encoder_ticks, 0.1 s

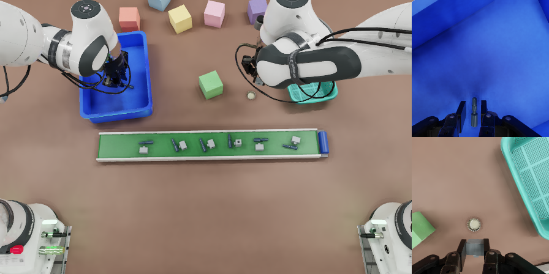R joints 46 16 -6 -125 7 143 50, 431 -150 119, 0 7 -100, -26 -96 -6, 24. L joints -35 22 8 -131 -6 154 -91, 480 300 34, 0 0 -100, 93 -36 0, 22. Camera -86 0 1038, 34 2 -94, 0 -100 -2
2571,2229,1975,631,2127,3679,2621,24,1650,2302,2140,559,1979,3798,1012,22

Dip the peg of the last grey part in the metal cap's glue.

2650,2374,1949,869,2115,3568,2921,0,1650,2302,2140,559,1979,3798,1012,22
